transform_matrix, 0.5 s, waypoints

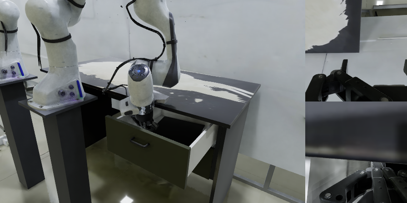R 165 -546 190, 39 20 -90, 8 -98 -19, 0. L 349 309 717, 49 0 -87, 0 100 1, 88. Camera -475 -1017 665, 76 52 -39, 57 -82 3
right matrix: 0.919 0.076 0.388 0.165 -0.005 -0.979 0.204 -0.546 0.395 -0.189 -0.899 0.190; gripper: 0.000
left matrix: -0.873 0.003 0.488 0.349 0.006 1.000 0.004 0.309 -0.488 0.006 -0.873 0.717; gripper: 0.088

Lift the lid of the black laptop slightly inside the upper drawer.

right matrix: 0.911 0.080 0.405 0.171 -0.003 -0.980 0.200 -0.547 0.413 -0.183 -0.892 0.199
